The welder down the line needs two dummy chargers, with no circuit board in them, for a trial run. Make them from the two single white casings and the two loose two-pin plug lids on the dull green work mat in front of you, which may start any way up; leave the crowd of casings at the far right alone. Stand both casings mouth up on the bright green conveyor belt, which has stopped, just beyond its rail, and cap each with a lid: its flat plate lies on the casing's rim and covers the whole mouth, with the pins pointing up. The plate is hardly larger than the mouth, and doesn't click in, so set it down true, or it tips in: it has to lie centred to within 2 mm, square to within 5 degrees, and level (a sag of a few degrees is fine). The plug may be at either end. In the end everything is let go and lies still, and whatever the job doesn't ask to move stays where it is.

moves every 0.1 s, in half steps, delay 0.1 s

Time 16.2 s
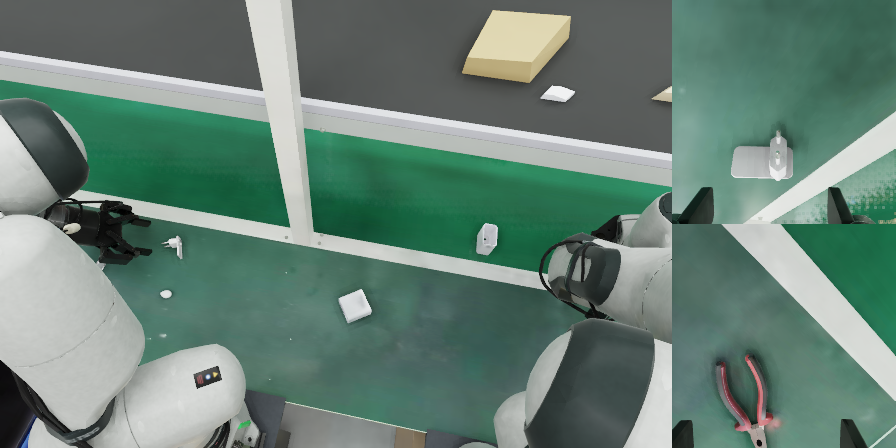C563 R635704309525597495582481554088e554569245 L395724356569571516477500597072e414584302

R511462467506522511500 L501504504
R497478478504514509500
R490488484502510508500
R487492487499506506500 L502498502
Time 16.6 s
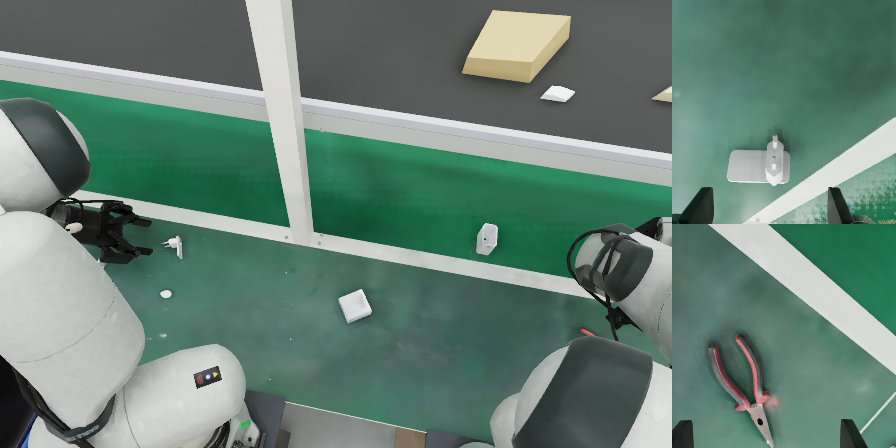C563 R639699305522597497588481545088e552569242 L395725356569570515477501597072e413585303

R487494487499506506500
R489494486497506507500
R488494484497506507500
R493494487
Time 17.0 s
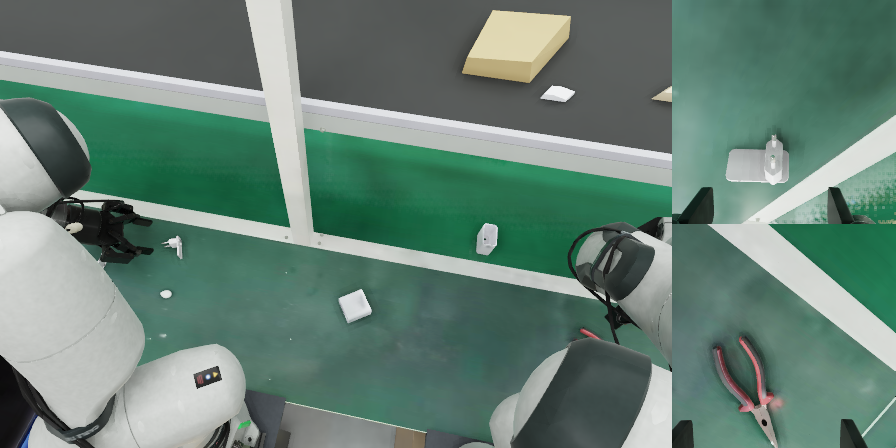C563 R638699305521598497588483543088e551569241 L396725357569570515477501597072e413585303

R496494493
R499498496
hold
hold
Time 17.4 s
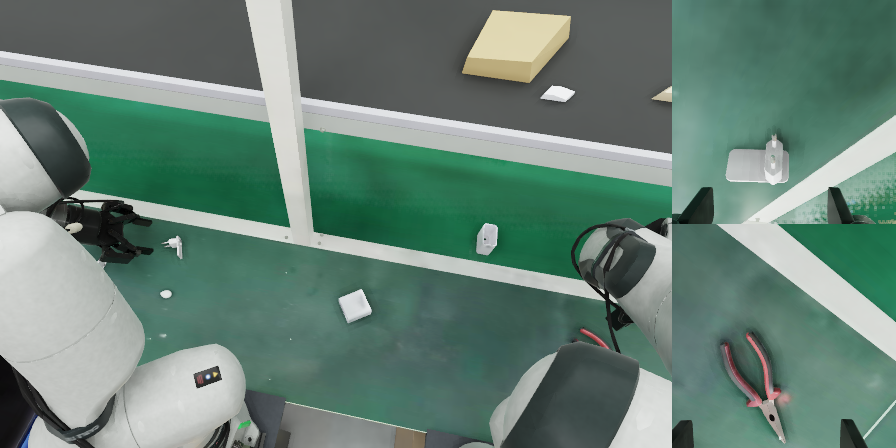C563 R638698304519598496589484542088e550570241 L395725356569570515477501597072e413585303

hold
hold
L504506499502502502472
L508516500502502502472
L521538504502502502474
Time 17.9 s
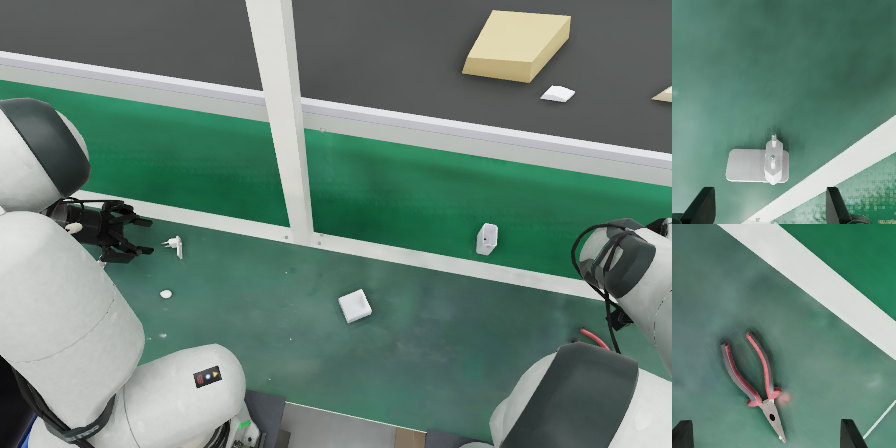C563 R638698304519598496589484542088e550570241 L396725357569570515477501597065e413586304

L531558503502504502484
L535568501503504503494
L534570499501504504500
L524556497501504504500
